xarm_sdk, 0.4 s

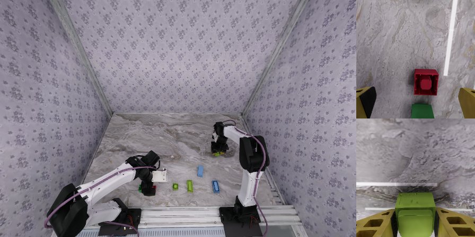R 351 -259 20, -7 0 -100, 3 -100 -1, 31. L 142 148 66, -1 -23 -97, -100 -6 2, 81. Camera -119 37 875, 68 -3 -73, -2 -100 3
right.set_servo_cartesian([350.9, -259.3, 19.8, -179.7, 4.2, 1.7])
right.set_gripper_position(282)
left.set_servo_cartesian([142.0, 147.7, 66.3, 178.6, -13.4, -86.4])
left.set_gripper_position(741)

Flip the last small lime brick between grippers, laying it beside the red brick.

right.set_servo_cartesian([338.6, -213.6, 79.0, -160.0, 1.5, 2.3])
right.set_gripper_position(184)
left.set_servo_cartesian([160.8, 118.7, 101.0, 178.6, -33.9, -88.3])
left.set_gripper_position(747)
